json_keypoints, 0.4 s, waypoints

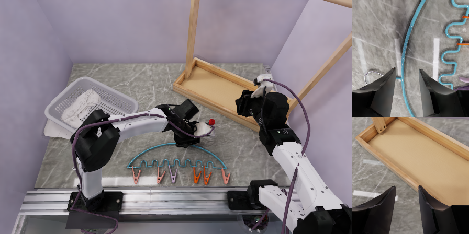R 335 -262 220, 93 16 -32, 15 -99 -4, 35. L 232 -50 60, 0 -48 -88, -100 3 -2, 36. Camera -123 11 850, 52 -2 -86, -1 -100 2
{"right": {"points": [222.9, -280.9, 258.7, 330.8, -234.8, 221.2, 339.2, -289.2, 219.1]}, "left": {"points": [231.6, 8.1, 164.7, 203.4, -49.2, 59.2, 259.8, -50.8, 60.1]}}

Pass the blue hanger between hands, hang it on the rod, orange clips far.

{"right": {"points": [234.2, -279.9, 274.9, 347.4, -241.0, 245.9, 352.3, -296.7, 244.1]}, "left": {"points": [254.9, 4.9, 158.3, 216.3, -44.0, 51.9, 272.3, -53.7, 51.2]}}
